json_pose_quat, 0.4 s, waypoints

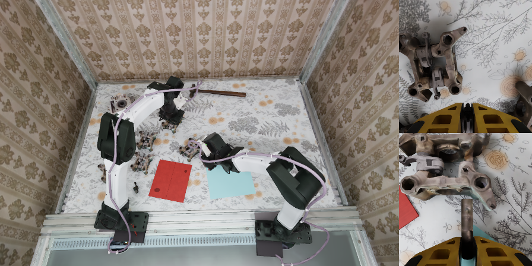R 276 -6 45, 39 43 -82, 74 -67 -1, 9. L 419 141 99, 16 -7 -98, -43 -90 -1, 6. Camera -152 -30 946, 52 6 -85, 7 -100 -3
{"right": {"position": [0.276, -0.006, 0.045], "rotation": [0.125, -0.872, -0.385, -0.277], "gripper": 0.009}, "left": {"position": [0.419, 0.141, 0.099], "rotation": [0.016, 0.971, -0.222, 0.085], "gripper": 0.006}}

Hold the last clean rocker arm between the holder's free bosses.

{"right": {"position": [0.281, 0.000, 0.041], "rotation": [0.126, -0.875, -0.380, -0.273], "gripper": 0.000}, "left": {"position": [0.419, 0.141, 0.100], "rotation": [0.016, 0.971, -0.222, 0.086], "gripper": 0.000}}
